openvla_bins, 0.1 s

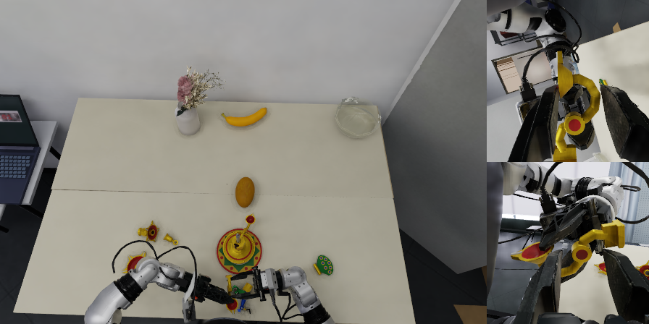R -28 326 881, -97 8 -23, -17 -90 39, 32. L -39 352 877, 90 41 14, -23 17 96, 34. Camera 1107, -2 -46 -89

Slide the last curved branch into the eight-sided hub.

128 128 128 128 128 128 98 128 128 128 128 128 128 0
